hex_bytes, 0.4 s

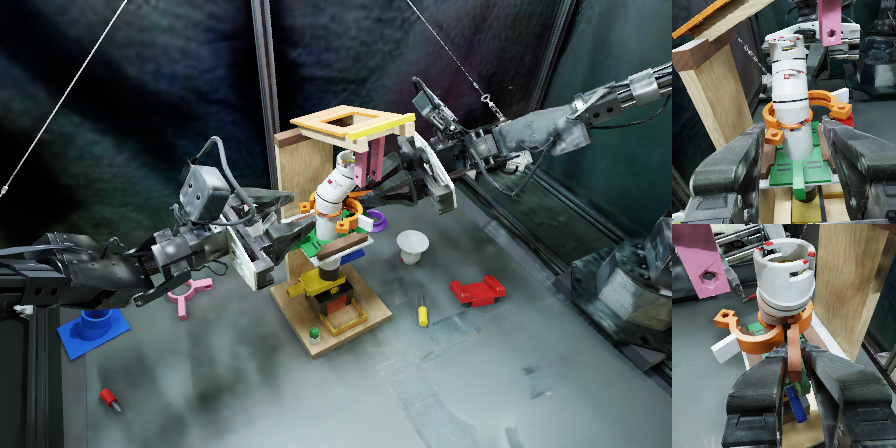R 43 410 512, -94 25 -24, -24 4 97, 9. L -46 396 462, 82 -1 57, 57 10 -82, 46. Camera 633, 1 67 74, 100 -1 0

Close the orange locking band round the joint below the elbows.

7FA7C68057F37E47E3FFF800800800800800800521
